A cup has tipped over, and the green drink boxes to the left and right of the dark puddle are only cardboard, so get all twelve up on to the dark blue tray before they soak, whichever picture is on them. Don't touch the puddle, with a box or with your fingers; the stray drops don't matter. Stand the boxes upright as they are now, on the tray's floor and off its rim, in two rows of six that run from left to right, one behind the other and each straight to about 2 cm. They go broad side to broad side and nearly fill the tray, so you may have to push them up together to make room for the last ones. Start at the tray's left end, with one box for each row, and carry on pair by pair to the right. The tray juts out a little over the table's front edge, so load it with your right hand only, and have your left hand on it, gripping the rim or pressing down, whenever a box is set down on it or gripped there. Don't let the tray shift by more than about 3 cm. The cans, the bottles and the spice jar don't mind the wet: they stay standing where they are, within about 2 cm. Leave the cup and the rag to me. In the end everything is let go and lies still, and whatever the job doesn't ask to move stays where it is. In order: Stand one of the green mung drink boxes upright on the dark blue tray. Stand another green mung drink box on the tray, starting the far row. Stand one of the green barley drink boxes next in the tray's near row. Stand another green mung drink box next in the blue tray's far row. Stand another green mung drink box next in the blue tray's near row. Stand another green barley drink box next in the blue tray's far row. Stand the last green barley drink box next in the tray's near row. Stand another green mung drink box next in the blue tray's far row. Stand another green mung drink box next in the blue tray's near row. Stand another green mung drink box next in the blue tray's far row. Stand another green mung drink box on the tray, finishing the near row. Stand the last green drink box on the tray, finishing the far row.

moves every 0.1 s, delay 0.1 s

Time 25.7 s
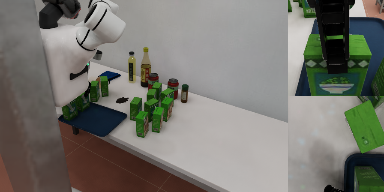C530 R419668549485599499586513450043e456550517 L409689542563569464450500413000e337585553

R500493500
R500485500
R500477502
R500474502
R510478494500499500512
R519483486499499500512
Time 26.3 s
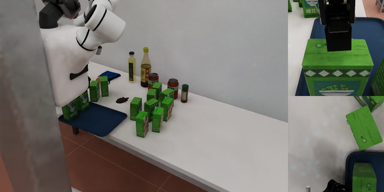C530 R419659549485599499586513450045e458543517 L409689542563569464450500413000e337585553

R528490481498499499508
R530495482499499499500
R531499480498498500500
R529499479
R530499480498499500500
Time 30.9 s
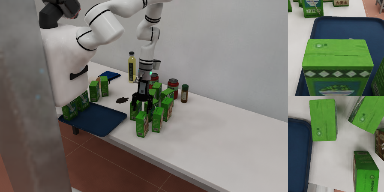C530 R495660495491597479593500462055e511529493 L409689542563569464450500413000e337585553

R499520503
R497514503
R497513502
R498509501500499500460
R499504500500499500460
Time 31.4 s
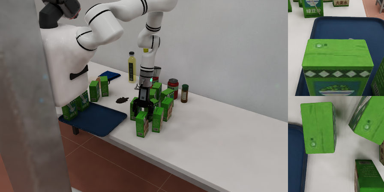C530 R495668496491597478593500462049e511537496 L409689542563569464450500413000e337585553

R500501501500500500460
R500500502500500500468
R500500502500500500469
R499499501500500500469
R499495501
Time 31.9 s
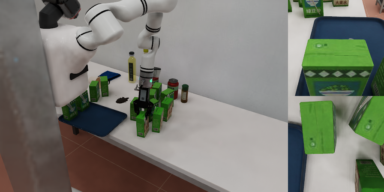C530 R495668496491597477593500463032e511537497 L409689542563569464450500413000e337585553

R499491501
R500484501
R500478502
R500484502
R501494503
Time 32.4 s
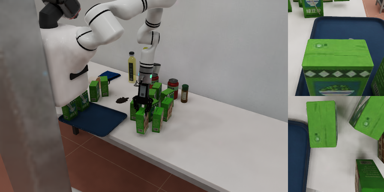C530 R495662496491597477593500463032e511533496 L409689542563569464450500413000e337585553

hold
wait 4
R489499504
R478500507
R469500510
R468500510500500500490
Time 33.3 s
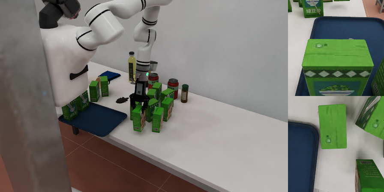C530 R490661498491597478592500462033e508531498 L409689542563569464450500413000e337585553

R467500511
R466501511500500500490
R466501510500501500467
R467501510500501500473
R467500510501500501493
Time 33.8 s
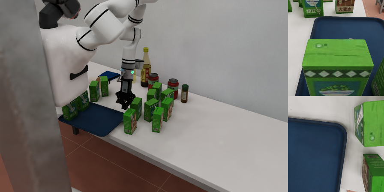C530 R474661504491597478591499459004e497531506 L409689542563569464450500413000e337585553

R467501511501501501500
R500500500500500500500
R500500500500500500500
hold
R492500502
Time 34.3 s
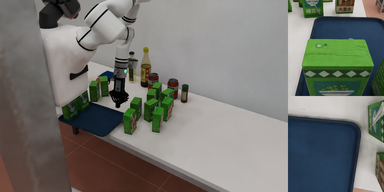C530 R467661506490597478590500457000e492531509 L409689542563569464450500413000e337585553

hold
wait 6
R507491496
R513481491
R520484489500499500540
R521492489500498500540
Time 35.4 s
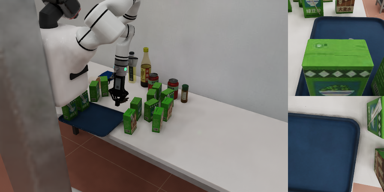C530 R468657504489597478591500458004e494528507 L409689542563569464450500413000e337585553

R519497488500499499540
R511498492500500500528
R508499495501500500515
R508500495500500500506
R509500494
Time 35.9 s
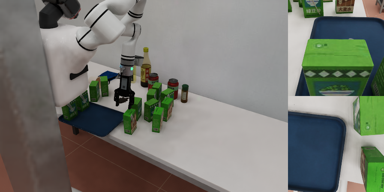C530 R475656500490597478591500459055e498525503 L409689542563569464450500413000e337585553

R508499496
R508499496
R507500494500499500500
R507500494
R506500496
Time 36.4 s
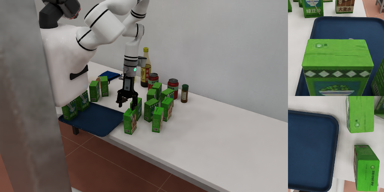C530 R479656497491597478592500460055e500525501 L409689542563569464450500413000e337585553

R504500498
hold
hold
hold
R502508508
R504516517
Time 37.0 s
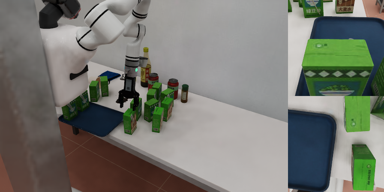C530 R480656497491597478592500460055e502526501 L409689542563569464450500413000e337585553

R502525516
R500527507
R498519501
R498514500
R499513500
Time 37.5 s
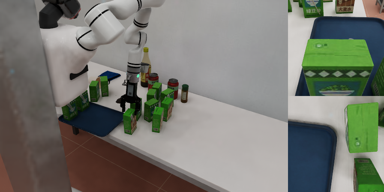C530 R481666502491597478592500460055e502535504 L409689542563569464450500413000e337585553

R499509499500499500460
R500504499500499500460
R500501500500500500460
R500500500500500500467
R500500500500500500469
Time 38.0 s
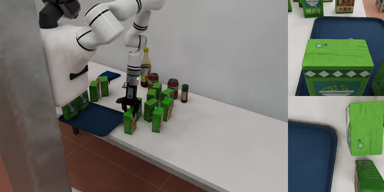C530 R481669502491597478592500460032e502537505 L409689542563569464450500413000e337585553

R500499500500500500469
R500495500500500500469
R500491500
R500484501
R499478502
R499484502
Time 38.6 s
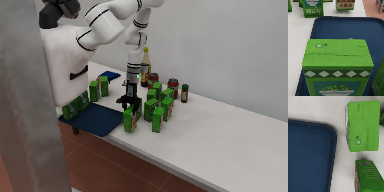C530 R481665502491597478592500461032e502534504 L409689542563569464450500413000e337585553

R500493502
hold
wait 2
R487500504
R476500508
R466500511500500501490
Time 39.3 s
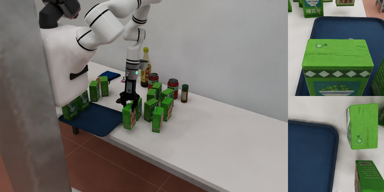C530 R478662503491597478591499460032e500531504 L409689542563569464450500413000e337585553

R465500511
R465501511500501500490
R465501511
R465501511501501500490
R465501511500502500490
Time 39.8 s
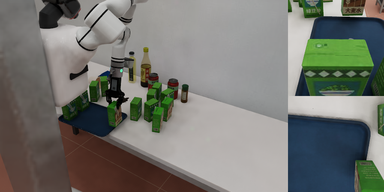C530 R461662508490597478590500457032e488532511 L409689542563569464450500413000e337585553

R465501511
R465501511500501500490
R465501509500502500490
R465501509501502501490
R465501511502502502490
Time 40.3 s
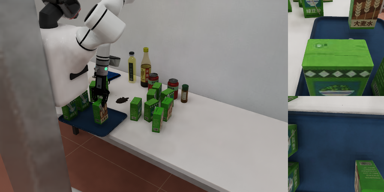C530 R444662514488597479588500453032e475534515 L409689542563569464450500413000e337585553

R466501511502502503490
R465501512502501503490
R465501511501501503490
R478501506
R482502505
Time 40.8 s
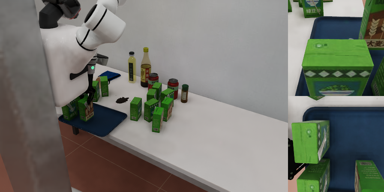C530 R427662520483597482586506450032e467537516 L409689542563569464450500413000e337585553

R481502505501500501490
R476502507
R488502503
R491505504
R493508504
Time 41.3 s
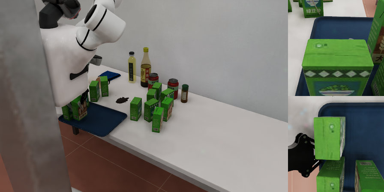C530 R419663522482597483586507450032e462539517 L409689542563569464450500413000e337585553

R492509504
R494507501
R494506501
R494506502
R494506502
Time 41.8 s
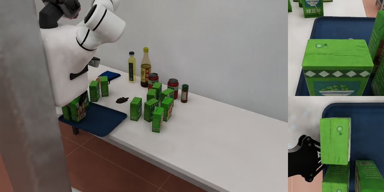C530 R417666524482597483586507450032e459543517 L409689542563569464450500413000e337585553

R495505501
R497503500500500501514
R499502499500500501510
R500501499500500500508
hold
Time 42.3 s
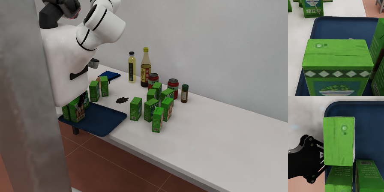C530 R415667524482597483586508450041e458545517 L409689542563569464450500413000e337585553

hold
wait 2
R500492500
R500484500
R500477502
R500475502
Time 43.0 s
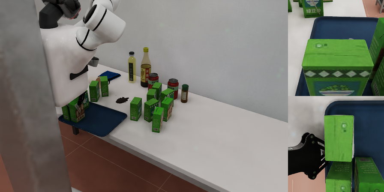C530 R415664523482597482586507450041e459542517 L409689542563569464450500413000e337585553

R513480502501500500515
R525486502502499499515
R534493502502498498510
R534496502502498498500
R536499502502498498500
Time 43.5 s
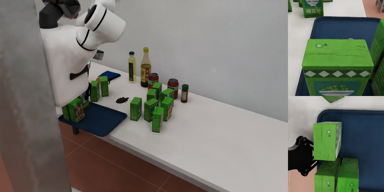C530 R425657523484597483588506452055e465533516 L409689542563569464450500413000e337585553

R535499502502498499500
R535499501502498499500
R536499501502498498500
R536499501502498498500
R535499502502498499500
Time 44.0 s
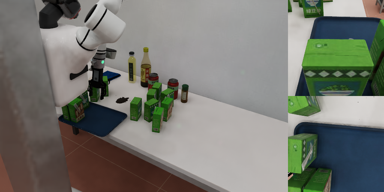C530 R443656522489598485590504457055e475530514 L409689542563569464450500413000e337585553

R535499501502498499500
R536499501502499498500
R536499500502499498500
R536500501502498498500
R536500500502498498500
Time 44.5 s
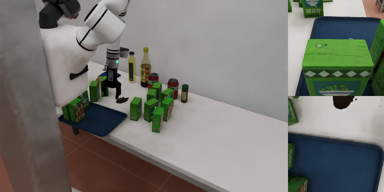C530 R461656522492599488592502461055e485528511 L409689542563569464450500413000e337585553

R536499500502498498500
R533499500
R529500500502499499500
R524500500
R513500500
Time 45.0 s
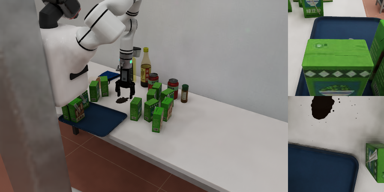C530 R476656522495599490593501465055e494527506 L409689542563569464450500413000e337585553

R511500500501499499500
R512500500
R513500500
R511500501
R510500501
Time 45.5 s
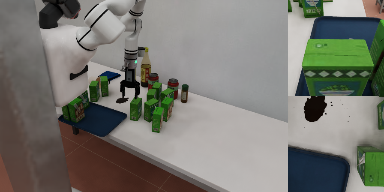C530 R482656522496600491594500466055e497526504 L409689542563569464450500413000e337585553

R509500501501499499500
R508500500
R508500500
R505500501
R503500501
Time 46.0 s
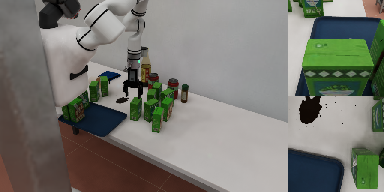C530 R485656522497600492594500467055e499527503 L409689542563569464450500413000e337585553

hold
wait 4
R503509508
R506518516
R504527516
R502528510
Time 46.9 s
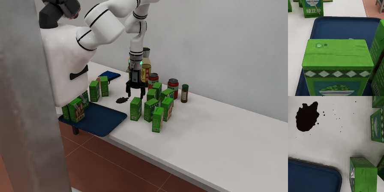C530 R488660527498600493594499467055e500531505 L409689542563569464450500413000e337585553

R499521504
R498516501
R497515501
R497510500500500501460
R497504499500500501460
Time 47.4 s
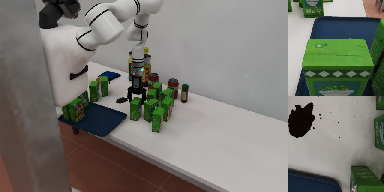C530 R489669529498600492594499467050e500541507 L409689542563569464450500413000e337585553

R498501500500500500460
R499500500500500500466
R499500500500500500468
R499500500500500500468
R499496500500500500468
R499491500
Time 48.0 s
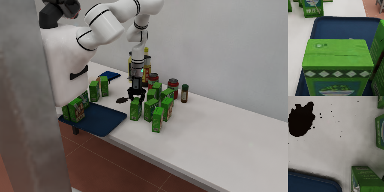C530 R488669529497600492594500467033e500541507 L409689542563569464450500413000e337585553

R500483502
R501477502
R500484503
R501493502
hold
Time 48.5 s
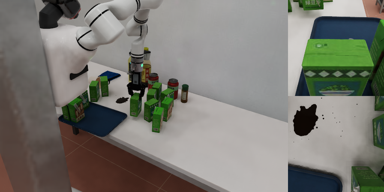C530 R488663529498600492594500467033e500536506 L409689542563569464450500413000e337585553

hold
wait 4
R489500503
R478500505
R469501507500500501490
R466501507500501500490
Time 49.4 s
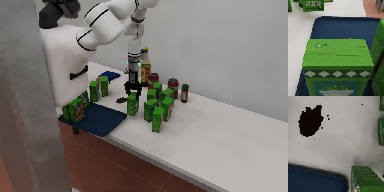C530 R483662530497600492594500465033e496535508 L409689542563569464450500413000e337585553

R466501508500502500490
R467501508500502500490
R468501507500503500490
R467501507500502500490
R467501508500503500490
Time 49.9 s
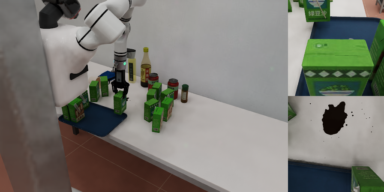C530 R467663534497600492591500460034e485536513 L409689542563569464450500413000e337585553

R467501508500503500490
R467501507501503500490
R467501506501503501490
R467501507501502502490
R467501508502503503490
